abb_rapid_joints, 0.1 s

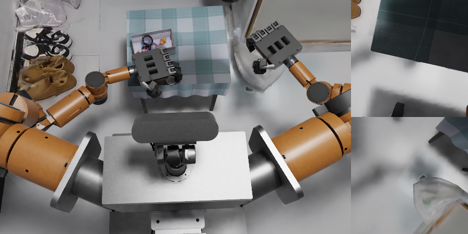R joints 98 -40 39 102 -78 -43 -63, 450 -348 124, 8 8 -99, -99 9 -7, 52, tips -94 -74 149, -106 -127 153, -80 -144 151, -37 -90 43, -19 -109 35. L joints -104 -79 -63 78 -109 -23 -80, 385 36 20, -12 -1 -99, 81 -57 -9, 81, tips -95 68 154, -124 151 153, -100 171 150, -37 90 42, -19 109 34. Camera -219 0 1279, 34 -1 -94, -4 -100 -1
T_ROB_R: MoveAbsJ [98.3,-40.3,39.0,102.1,-78.1,-43.3,-63.0], vmax, fine, tool0;
T_ROB_R: g_MoveTo 51.7;
T_ROB_R: Set_thumb [-93.9,-73.5,149.1];
T_ROB_R: Set_index [-105.5,-127.4,153.0];
T_ROB_R: Set_middle [-79.9,-143.6,151.1];
T_ROB_R: Set_ring [-37.3,-90.3,42.6];
T_ROB_R: Set_little [-18.7,-109.1,35.5];
T_ROB_L: MoveAbsJ [-103.8,-79.2,-62.7,77.9,-108.7,-23.3,-80.5], vmax, fine, tool0;
T_ROB_L: g_MoveTo 80.8;
T_ROB_L: Set_thumb [-95.3,67.8,154.2];
T_ROB_L: Set_index [-124.3,150.9,153.1];
T_ROB_L: Set_middle [-100.4,170.9,150.5];
T_ROB_L: Set_ring [-36.9,90.4,42.1];
T_ROB_L: Set_little [-18.7,109.1,33.6];

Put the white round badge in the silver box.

T_ROB_R: g_MoveTo 50.9;
T_ROB_R: Set_thumb [-93.1,-73.4,149.2];
T_ROB_R: Set_index [-106.0,-128.0,153.1];
T_ROB_R: Set_ring [-37.2,-90.4,43.2];
T_ROB_R: Set_little [-18.7,-109.2,35.7];
T_ROB_L: MoveAbsJ [-102.2,-77.2,-62.8,80.6,-108.9,-23.1,-81.4], vmax, fine, tool0;
T_ROB_L: g_MoveTo 80.2;
T_ROB_L: Set_thumb [-95.3,67.9,154.2];
T_ROB_L: Set_index [-124.1,150.7,153.2];
T_ROB_L: Set_middle [-99.9,170.4,151.0];
T_ROB_L: Set_ring [-36.9,90.4,42.2];
T_ROB_L: Set_little [-18.8,109.1,33.3];
